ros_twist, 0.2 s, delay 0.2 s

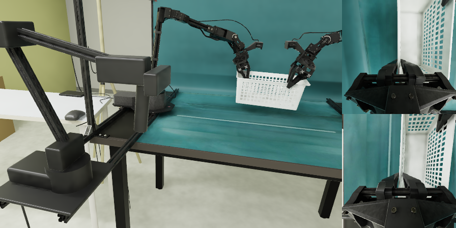R 42 -129 168, -1 49 -87, 100 3 1, 6. L 175 34 155, 2 -44 -90, -100 1 -3, 2. Camera -1054 121 398, 91 22 -35, 24 -97 1

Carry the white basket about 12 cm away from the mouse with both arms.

right_twist: {linear: {x: 0.016, y: 0.002, z: -0.051}, angular: {x: 0.00, y: 0.00, z: 0.00}}
right_gripper: {position: 0.000}
left_twist: {linear: {x: 0.017, y: 0.002, z: -0.045}, angular: {x: 0.00, y: 0.00, z: 0.02}}
left_gripper: {position: 0.000}
